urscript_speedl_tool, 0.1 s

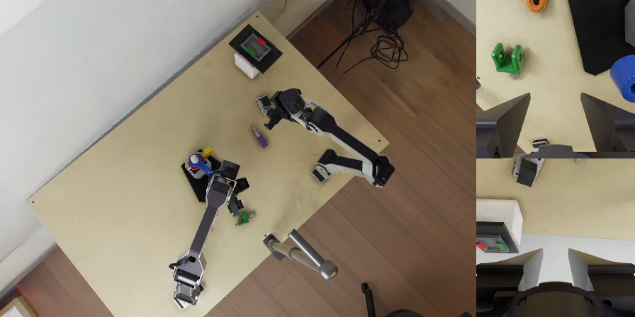R 105 1273 435, -54 71 45, -64 0 -77, 31. L -16 1367 139, 19 98 7, -39 1 92, 66. Camera 1495, 0 98 19, 100 0 0

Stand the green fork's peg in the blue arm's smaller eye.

speedl(in_tool([0.000, 0.000, 0.000, 0.00, 0.00, 0.00]), a=5) # right
rq_move(163) # right
speedl(in_tool([0.060, -0.075, 0.016, 0.07, 0.05, 0.09]), a=5) # left
rq_move(63) # left
